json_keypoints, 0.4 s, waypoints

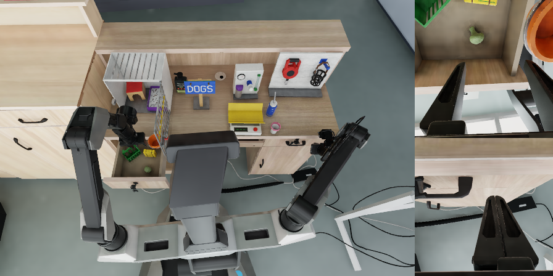R 336 -585 -41, 71 -7 -70, -9 -100 0, 0. L 361 259 76, 8 -10 -99, -3 -100 9, 57. Camera -109 -16 997, 46 -3 -89, -10 -100 -2
{"right": {"points": [250.8, -577.3, 43.2, 336.9, -575.4, -41.0, 335.0, -595.3, -41.0]}, "left": {"points": [351.4, 270.5, 194.6, 359.8, 220.7, 79.2, 361.9, 297.1, 72.0]}}

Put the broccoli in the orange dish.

{"left": {"points": [307.6, 291.6, 48.0, 318.5, 234.0, -63.6, 306.2, 309.2, -76.8]}}
